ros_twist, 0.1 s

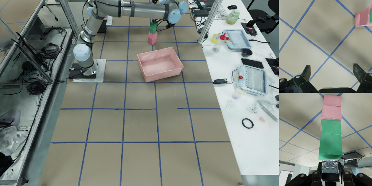R 555 -16 244, -51 57 -65, -70 -71 -7, 34. L 598 194 247, 0 0 -100, -76 -65 0, 87. Camera 419 -1153 984, 0 50 -87, 100 0 0

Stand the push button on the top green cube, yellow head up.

right_twist: {linear: {x: 0.003, y: 0.000, z: 0.005}, angular: {x: 0.00, y: 0.00, z: 0.00}}
right_gripper: {position: 0.000}
left_twist: {linear: {x: 0.000, y: 0.000, z: 0.000}, angular: {x: 0.00, y: 0.00, z: 0.00}}
left_gripper: {position: 0.087}
